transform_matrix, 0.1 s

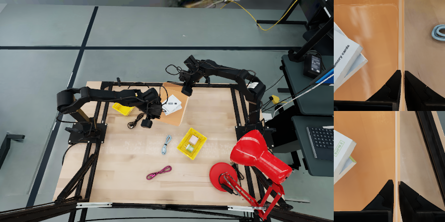R 298 -80 97, 7 41 -91, 96 -27 -5, 3. L 84 75 98, -11 -53 -84, -96 28 -5, 3. Camera -262 14 928, 42 1 -91, 2 -100 0
right matrix: 0.268 0.961 0.074 0.298 0.870 -0.274 0.409 -0.080 0.413 -0.045 -0.909 0.097; gripper: 0.003
left matrix: -0.257 -0.960 -0.110 0.084 -0.805 0.276 -0.526 0.075 0.535 -0.046 -0.843 0.098; gripper: 0.003

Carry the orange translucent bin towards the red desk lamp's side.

right matrix: 0.265 0.961 0.075 0.297 0.872 -0.272 0.408 -0.092 0.413 -0.043 -0.910 0.098; gripper: 0.000
left matrix: -0.261 -0.959 -0.111 0.083 -0.802 0.279 -0.527 0.063 0.537 -0.048 -0.842 0.099; gripper: 0.000
